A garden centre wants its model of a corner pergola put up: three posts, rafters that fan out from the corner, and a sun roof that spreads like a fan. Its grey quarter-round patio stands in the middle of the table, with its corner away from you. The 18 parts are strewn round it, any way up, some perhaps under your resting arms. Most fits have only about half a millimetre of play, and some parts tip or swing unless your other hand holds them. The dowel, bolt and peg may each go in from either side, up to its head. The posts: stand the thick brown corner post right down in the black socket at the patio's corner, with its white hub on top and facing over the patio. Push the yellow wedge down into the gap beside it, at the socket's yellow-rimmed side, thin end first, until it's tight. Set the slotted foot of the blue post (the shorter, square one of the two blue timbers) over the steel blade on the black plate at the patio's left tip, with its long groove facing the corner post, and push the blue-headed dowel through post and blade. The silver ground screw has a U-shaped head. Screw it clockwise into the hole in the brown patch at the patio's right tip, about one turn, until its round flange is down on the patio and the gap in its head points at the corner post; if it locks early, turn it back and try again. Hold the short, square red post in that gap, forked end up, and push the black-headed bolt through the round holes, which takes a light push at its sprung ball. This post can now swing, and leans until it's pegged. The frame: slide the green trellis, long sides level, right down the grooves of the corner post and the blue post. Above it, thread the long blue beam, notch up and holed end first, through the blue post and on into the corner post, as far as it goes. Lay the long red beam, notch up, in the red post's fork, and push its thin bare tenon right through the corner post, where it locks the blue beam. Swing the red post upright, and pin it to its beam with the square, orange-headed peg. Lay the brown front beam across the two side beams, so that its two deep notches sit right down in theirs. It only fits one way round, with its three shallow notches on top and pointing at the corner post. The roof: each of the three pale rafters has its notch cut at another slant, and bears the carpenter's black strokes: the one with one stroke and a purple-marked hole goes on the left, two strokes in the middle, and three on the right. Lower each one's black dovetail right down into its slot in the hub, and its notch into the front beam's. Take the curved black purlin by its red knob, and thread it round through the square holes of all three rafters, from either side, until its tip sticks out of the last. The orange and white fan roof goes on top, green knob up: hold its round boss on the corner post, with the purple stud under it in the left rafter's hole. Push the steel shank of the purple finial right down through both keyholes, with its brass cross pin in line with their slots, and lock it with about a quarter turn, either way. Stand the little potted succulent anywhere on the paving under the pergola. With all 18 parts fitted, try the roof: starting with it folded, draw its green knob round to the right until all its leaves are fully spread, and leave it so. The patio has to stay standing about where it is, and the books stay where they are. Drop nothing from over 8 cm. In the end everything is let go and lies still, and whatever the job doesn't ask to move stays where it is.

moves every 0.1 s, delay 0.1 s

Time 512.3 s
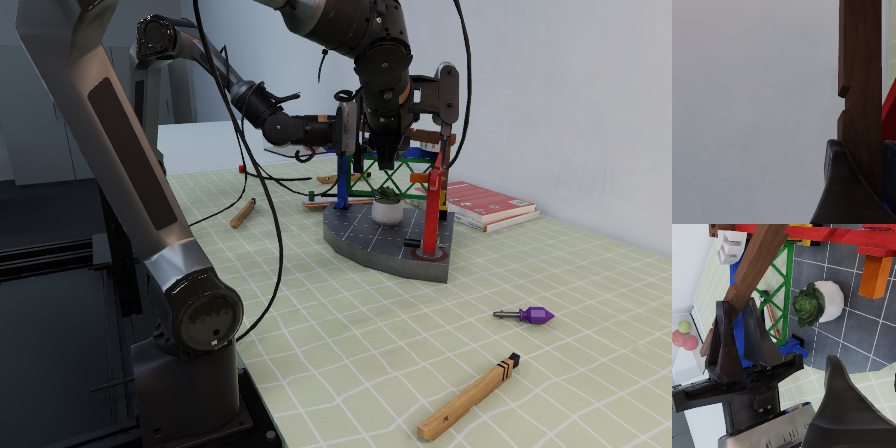C520 R522532422517561577492579439029 L531536453600501501499600495020

L499508497
L500510497
L500511496501501500490
L500510496501501499490
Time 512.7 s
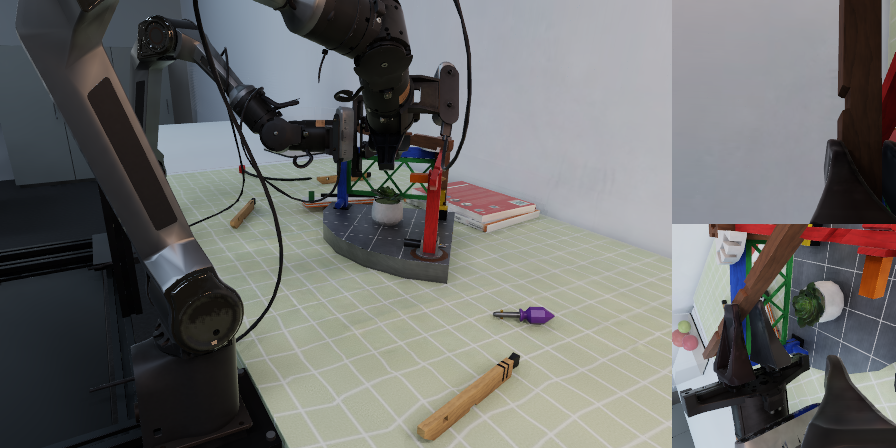C520 R522532422517561577492579439029 L530538453600500501500600498020

L500509497
L501506497
L501503497
L501502497
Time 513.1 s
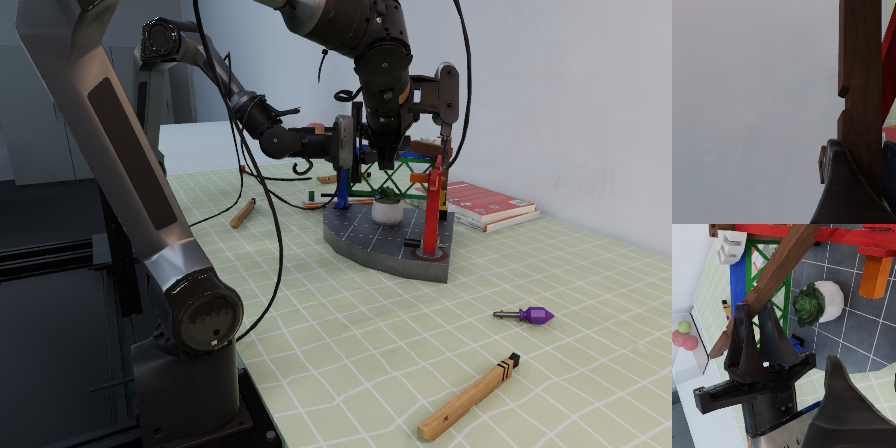C520 R522532422517561577492579439029 L530540453600500501500600499020

L501501497
L501501497
L501502497
L501502497
L501501498
L501502498
L501502498
L501502498
L501502498
L501501498
L501501498
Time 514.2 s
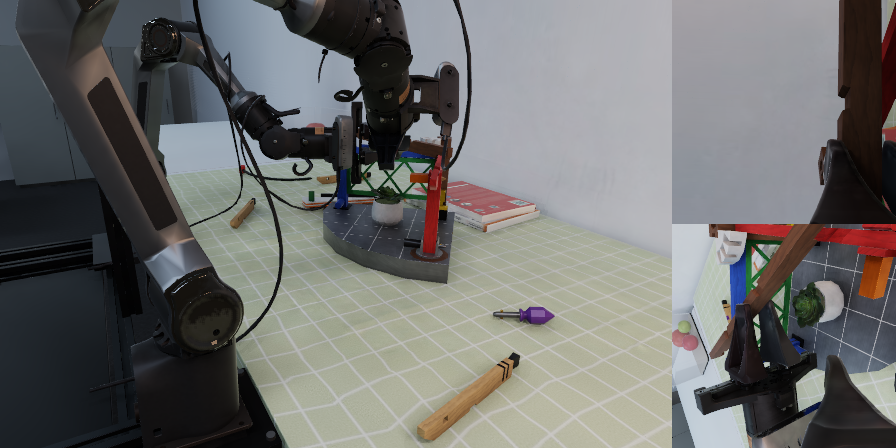C520 R522532422517561577492579439029 L530540452600499501501600499020

hold
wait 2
L501502500
L501504501500501501490
L501504501
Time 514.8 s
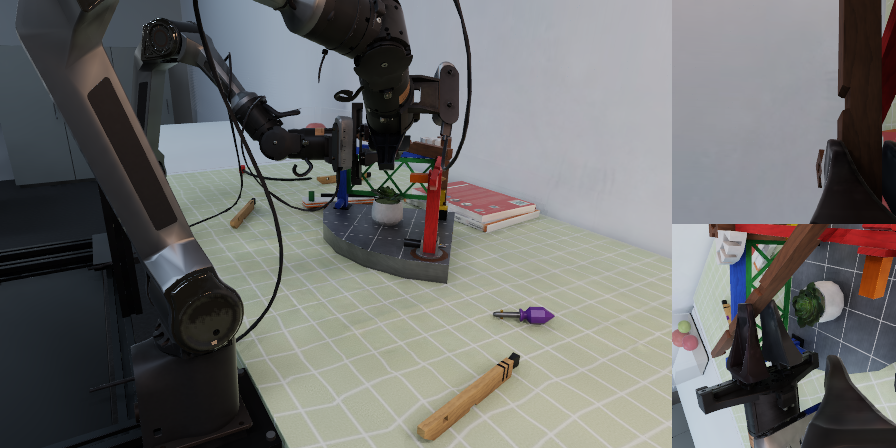C520 R522532422517561577492579439029 L530541452600500500500600498020

L500505502
L500504502
L500503503
L500501503
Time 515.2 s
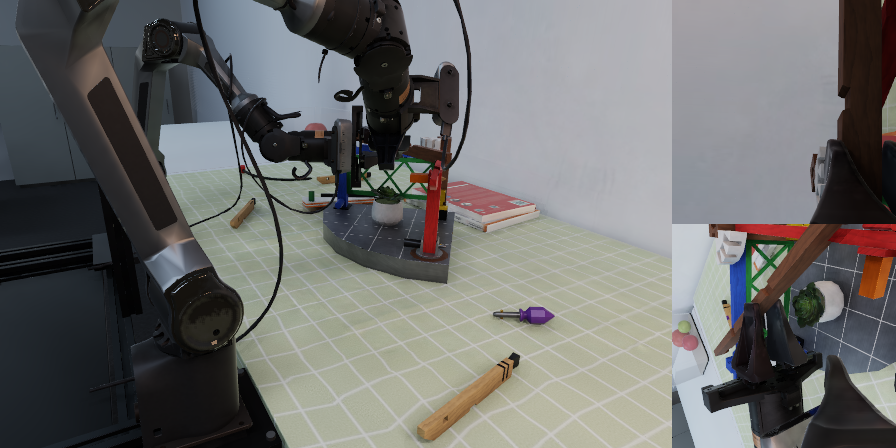C520 R522532422517561577492579439029 L530542451600500499500600498020

L500500503
L500500503
L500500503
L500500503
L501500503
L501500502
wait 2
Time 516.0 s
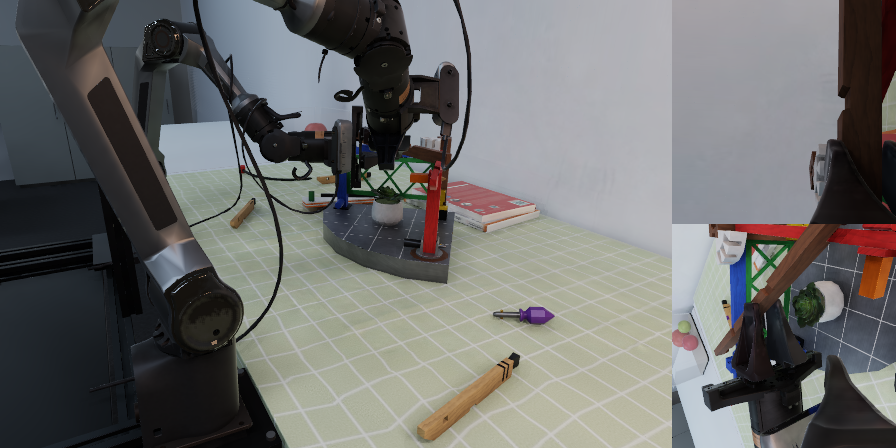C520 R522532422517561577492579439029 L530542452600501499499600498020

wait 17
L500501501501499500490
L500503503
L500502502
L500502502
hold
hold
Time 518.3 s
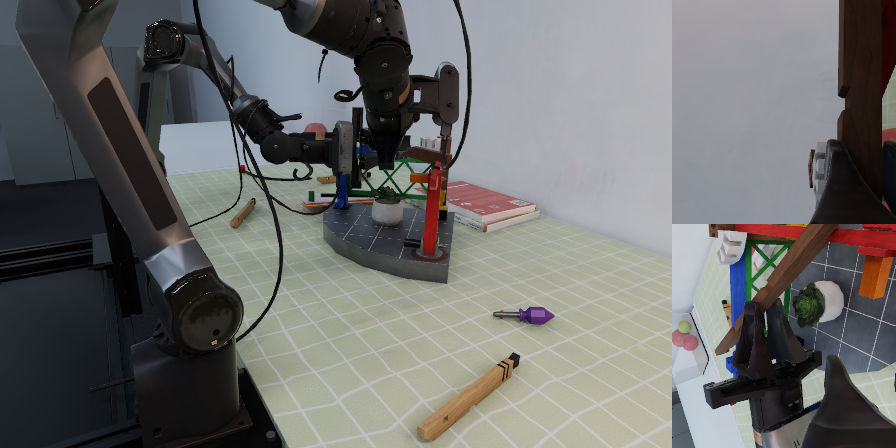C520 R522532422517561577492579439029 L530543452600500499500600499020

hold
hold
hold
hold
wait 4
